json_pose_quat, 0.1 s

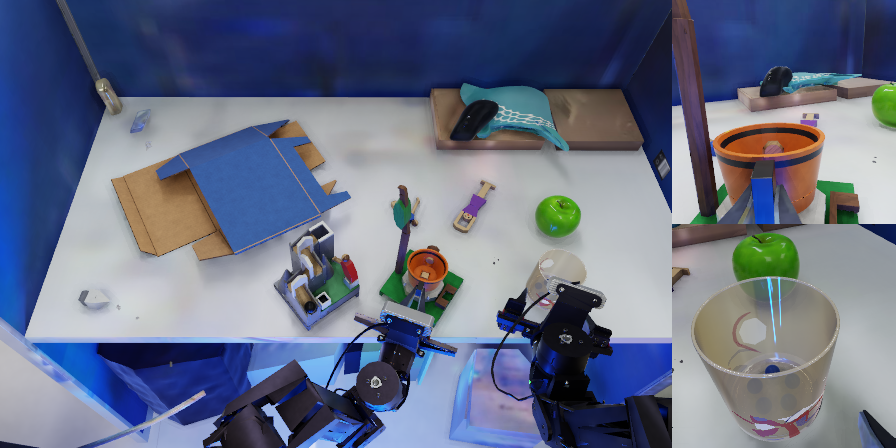R 363 -375 67, 86 -38 -34, -40 -92 0, 87. L 396 -159 60, 89 -41 18, -42 -91 1, 9. Camera -6 3 854, 57 -3 -82, -6 -100 0
{"right": {"position": [0.363, -0.375, 0.067], "rotation": [0.116, 0.800, -0.170, 0.564], "gripper": 0.087}, "left": {"position": [0.396, -0.159, 0.060], "rotation": [0.168, 0.626, -0.136, 0.750], "gripper": 0.009}}

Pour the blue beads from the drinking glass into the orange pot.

{"right": {"position": [0.378, -0.382, 0.061], "rotation": [0.116, 0.801, -0.168, 0.564], "gripper": 0.088}, "left": {"position": [0.396, -0.159, 0.058], "rotation": [0.172, 0.623, -0.134, 0.751], "gripper": 0.000}}
